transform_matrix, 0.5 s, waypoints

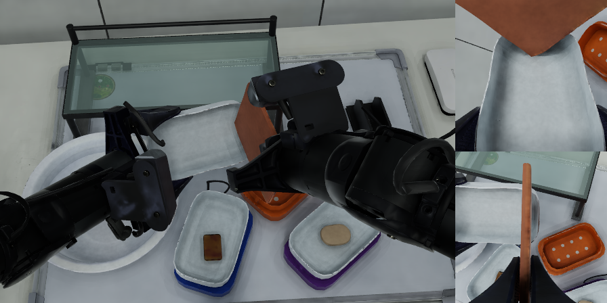R 295 -50 246, 59 28 -75, 32 -94 -10, 6. L 339 59 194, 67 -63 -39, -58 -12 -81, 77. Camera 2 7 729, 52 -2 -85, -5 -100 -1
right matrix: 0.738 0.321 0.593 0.295 0.184 -0.942 0.282 -0.050 0.649 -0.099 -0.754 0.246; gripper: 0.006
left matrix: -0.465 -0.578 0.671 0.339 -0.767 -0.116 -0.631 0.059 0.443 -0.808 -0.389 0.194; gripper: 0.077

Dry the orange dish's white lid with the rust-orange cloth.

right matrix: 0.737 0.342 0.583 0.298 0.187 -0.932 0.310 -0.050 0.650 -0.119 -0.751 0.243; gripper: 0.000
left matrix: -0.468 -0.577 0.669 0.339 -0.763 -0.118 -0.635 0.060 0.446 -0.808 -0.385 0.194; gripper: 0.067
